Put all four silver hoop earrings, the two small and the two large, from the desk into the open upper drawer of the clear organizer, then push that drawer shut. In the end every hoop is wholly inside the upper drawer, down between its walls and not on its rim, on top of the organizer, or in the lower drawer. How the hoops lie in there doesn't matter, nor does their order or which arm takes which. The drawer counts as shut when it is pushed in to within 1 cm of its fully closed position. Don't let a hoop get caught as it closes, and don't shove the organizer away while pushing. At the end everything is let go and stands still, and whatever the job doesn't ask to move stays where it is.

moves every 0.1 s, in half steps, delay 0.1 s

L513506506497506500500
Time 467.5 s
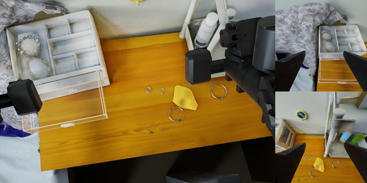C572 R539615313483565575598503520087 L425619292484567572598499522086

L551522523489524501500
L602542541476546503500
L645560546468562504500
L675572536464572505500
L686578518464576505500
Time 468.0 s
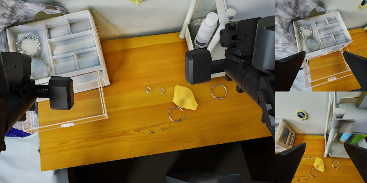C572 R539615313483565574598503520086 L447629300505579561599502489086

L676574499466570505500
L641562484473556506500
L588538484483536504500
L535516493493516502500
L506502500
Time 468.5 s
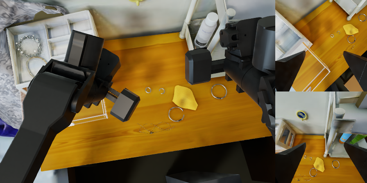C572 R539615313483565574598503520086 L481643299525591533583497445086

hold
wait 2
L523516504499504502500
L587560509496514505500
L656614503493526508500
L694650481492534509500
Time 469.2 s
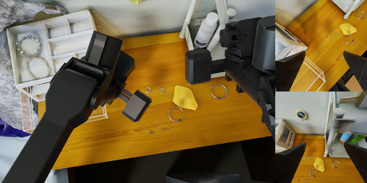C572 R539615313483565574598503520086 L492651300525592529579498439086

L681648459494532510500
L623604459496522507500
L550546479500510503500
L508508499
hold
